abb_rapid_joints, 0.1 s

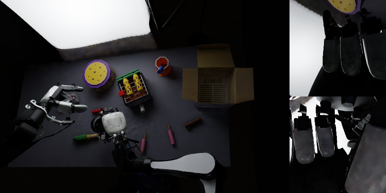R joints -36 -87 42 60 69 -92, 367 103 113, 6 96 -26, -99 2 -16, 71, tips 37 120 70, 41 23 77, 22 73 5, 37 71 -9, 48 71 -25. L joints -3 -45 49 -139 -58 135, 463 152 216, 44 -88 -18, 76 48 -45, 93, tips 39 -133 72, 39 -12 78, 22 -72 11, 34 -72 -3, 47 -70 -18. Camera 312 -245 867, 22 19 -96, 0 -98 -20
T_ROB_R: MoveAbsJ [-35.8,-86.6,42.4,60.3,68.9,-91.7], vmax, fine, tool0;
T_ROB_R: g_MoveTo 70.7;
T_ROB_R: Set_thumb [37.5,119.6,69.8];
T_ROB_R: Set_index [41.2,23.3,76.8];
T_ROB_R: Set_middle [22.1,73.5,4.7];
T_ROB_R: Set_ring [36.7,71.3,-9.1];
T_ROB_R: Set_little [48.2,70.6,-25.4];
T_ROB_L: MoveAbsJ [-2.8,-44.9,48.9,-138.7,-57.8,135.0], vmax, fine, tool0;
T_ROB_L: g_MoveTo 93.0;
T_ROB_L: Set_thumb [38.7,-133.1,72.4];
T_ROB_L: Set_index [38.8,-12.5,78.3];
T_ROB_L: Set_middle [21.9,-72.3,10.9];
T_ROB_L: Set_ring [34.4,-71.7,-3.3];
T_ROB_L: Set_little [47.0,-70.2,-18.1];

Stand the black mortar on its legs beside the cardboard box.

T_ROB_R: MoveAbsJ [-38.8,-82.8,42.8,54.0,69.6,-79.0], vmax, fine, tool0;
T_ROB_R: g_MoveTo 27.5;
T_ROB_L: MoveAbsJ [-4.4,-47.2,50.9,-144.1,-59.6,130.6], vmax, fine, tool0;
